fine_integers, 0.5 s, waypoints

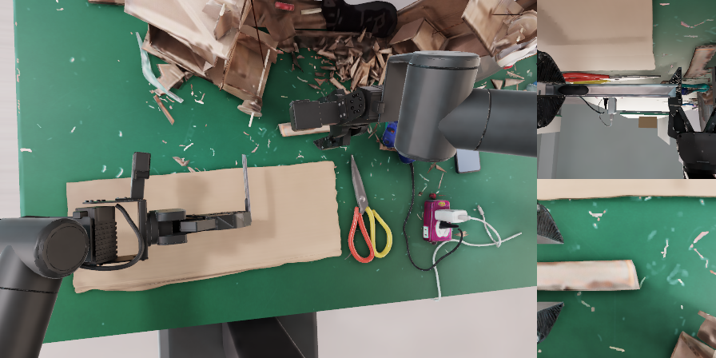R 409 -93 20, 0 0 -100, 99 11 0, 57. L 216 88 87, 4 -99 -17, 1 -17 99, 12. Camera 282 200 695, 1 -26 -97, -1 -97 26
40911,-9315,2009,-20907,-23427,-9,5721,21573,8791,8702,17380,369,264,1213

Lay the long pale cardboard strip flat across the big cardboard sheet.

40911,-9382,514,-20916,-23435,-12,5763,21558,8796,8677,17385,365,266,0
